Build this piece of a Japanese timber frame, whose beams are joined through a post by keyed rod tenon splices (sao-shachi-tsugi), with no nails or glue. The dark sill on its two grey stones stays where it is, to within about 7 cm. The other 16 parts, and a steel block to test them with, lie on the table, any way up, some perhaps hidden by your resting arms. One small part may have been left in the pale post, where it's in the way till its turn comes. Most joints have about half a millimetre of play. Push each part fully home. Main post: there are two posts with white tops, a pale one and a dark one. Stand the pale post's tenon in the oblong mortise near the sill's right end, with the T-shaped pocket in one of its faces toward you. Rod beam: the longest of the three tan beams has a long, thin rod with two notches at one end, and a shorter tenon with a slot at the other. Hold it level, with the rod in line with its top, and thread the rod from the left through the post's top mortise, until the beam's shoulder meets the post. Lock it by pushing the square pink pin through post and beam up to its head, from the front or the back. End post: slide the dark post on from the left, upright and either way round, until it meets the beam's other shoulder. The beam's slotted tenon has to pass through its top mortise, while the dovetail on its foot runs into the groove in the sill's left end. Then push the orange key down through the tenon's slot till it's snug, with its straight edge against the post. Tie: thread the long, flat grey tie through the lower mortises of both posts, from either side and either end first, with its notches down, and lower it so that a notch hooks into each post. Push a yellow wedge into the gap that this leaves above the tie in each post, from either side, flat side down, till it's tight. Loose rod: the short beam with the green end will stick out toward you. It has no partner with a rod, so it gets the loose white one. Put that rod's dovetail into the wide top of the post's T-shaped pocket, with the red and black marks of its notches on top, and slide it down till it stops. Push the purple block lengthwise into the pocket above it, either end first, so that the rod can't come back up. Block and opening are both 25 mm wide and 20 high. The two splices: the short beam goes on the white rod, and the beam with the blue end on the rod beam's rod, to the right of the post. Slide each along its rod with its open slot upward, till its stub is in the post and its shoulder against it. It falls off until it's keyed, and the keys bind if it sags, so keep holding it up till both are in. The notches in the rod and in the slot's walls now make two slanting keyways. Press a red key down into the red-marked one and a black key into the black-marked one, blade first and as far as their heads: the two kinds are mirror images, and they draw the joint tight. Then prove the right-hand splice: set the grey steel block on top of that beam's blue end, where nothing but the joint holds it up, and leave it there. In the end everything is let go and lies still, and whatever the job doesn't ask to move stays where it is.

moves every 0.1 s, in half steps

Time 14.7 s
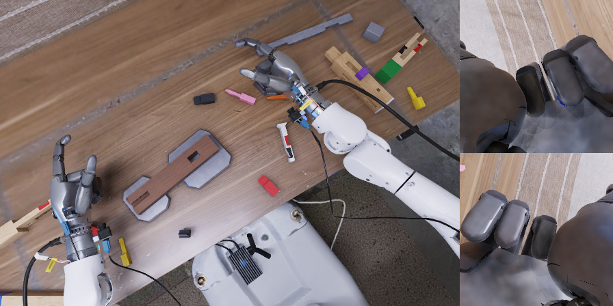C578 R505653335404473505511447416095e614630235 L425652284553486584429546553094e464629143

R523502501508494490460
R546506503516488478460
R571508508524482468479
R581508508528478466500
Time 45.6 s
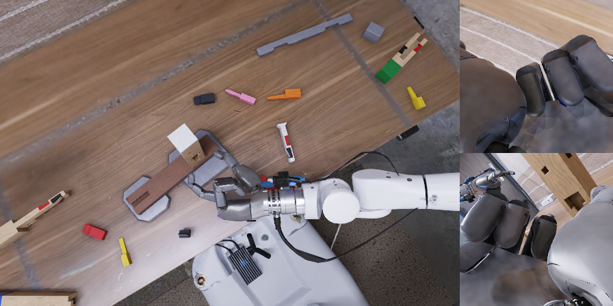C578 R486661279433497574574504567061e625610254 L388624276544562565412518543094e437599139

L425564424485504538500e515522476
L436576417479506535500e515522474
L445588411474506532500e515520476
L454590409473506526500e515518476
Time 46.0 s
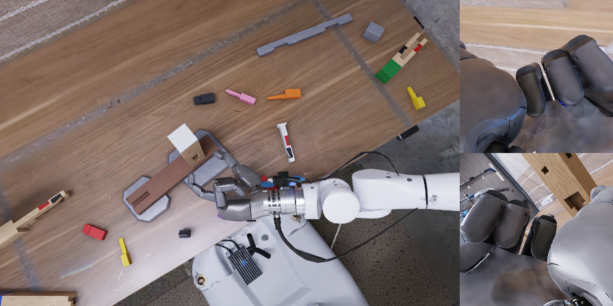C578 R486661279433497574574504567061e625610254 L374640259525582551412498547094e440603135

L462594406472508522500e514516477
L468592407471508518500e512514479
L475586411472506514500e512512479
L483576420476504511500e510510481
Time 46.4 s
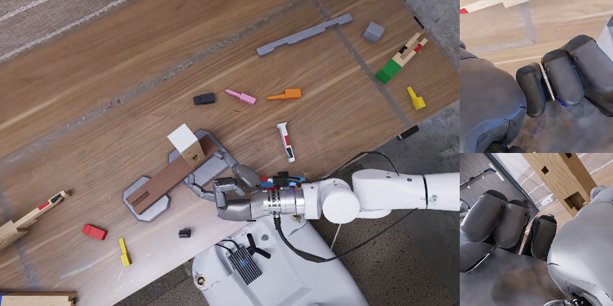C578 R486661279433497574574504567061e625610254 L367656242515594532415496553094e442606131

L488564431481504506500e509508486
L493550446484504503500e506506491
L495530466490502502500e505504495
L499512486e503504495
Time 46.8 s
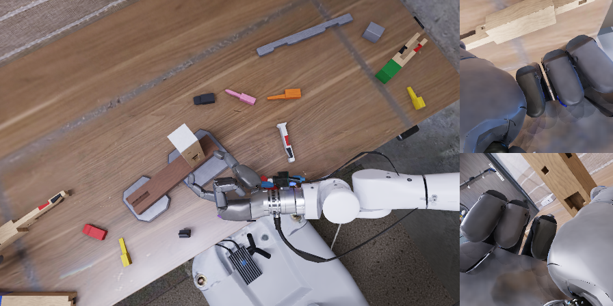C578 R486661279433497574574504567061e625610254 L366664233513596523417498555094e443607129

L501506496
L502504498
L502504498
L502504498
L502504498
L502504498
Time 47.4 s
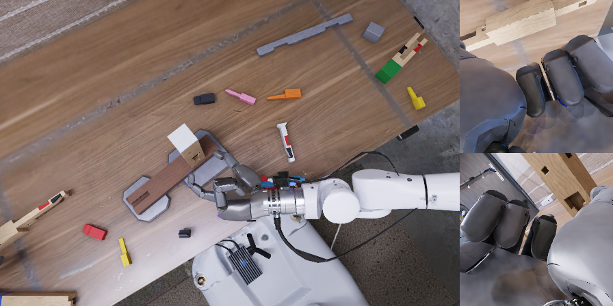C578 R486661279433497574574504567061e625610254 L366665233513597523417498555094e443607129

hold
hold
hold
hold
L500528500500500500478
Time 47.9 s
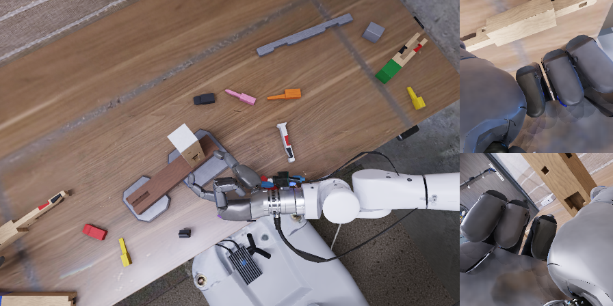C578 R486661279433497574574504567061e625610254 L366665232513597523417498555088e443607129

L498556500500500500478
L502558500500500498492
L504542501
L499516504
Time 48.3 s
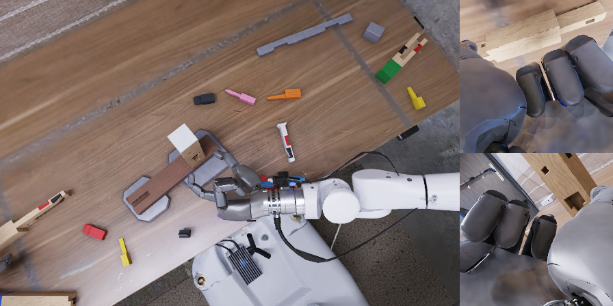C578 R486661279433497574574504567061e625610254 L366675232513597522417499555071e444609132

L499504504
L499498504
hold
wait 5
L484512520
